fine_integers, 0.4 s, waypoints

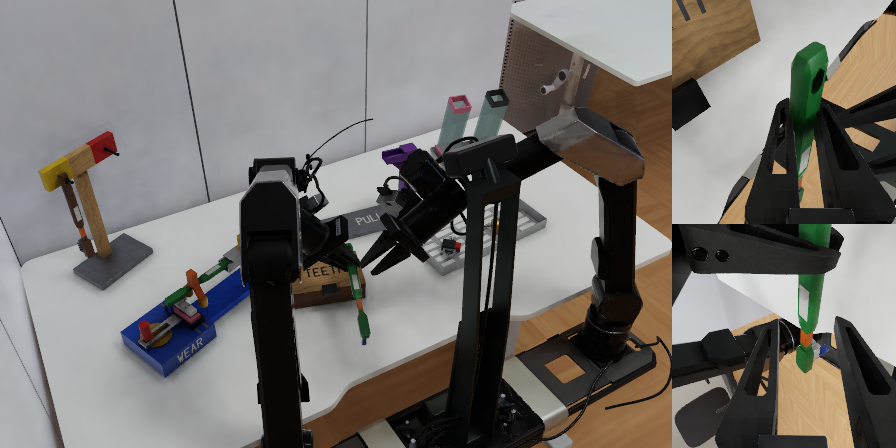R 199 65 131, 12 78 -61, -6 -61 -79, 33. L 238 83 110, -27 -63 -72, -37 -63 69, 15. Camera -504 504 922, 68 -36 -65, -48 -88 -1
19871,6457,13074,-22225,1371,-1035,3304,23814,8349,10962,23121,-5912,-1453,1498

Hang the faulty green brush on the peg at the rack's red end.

19816,6336,12996,-22308,1326,-986,3384,24521,9096,11658,23210,-5852,-876,0
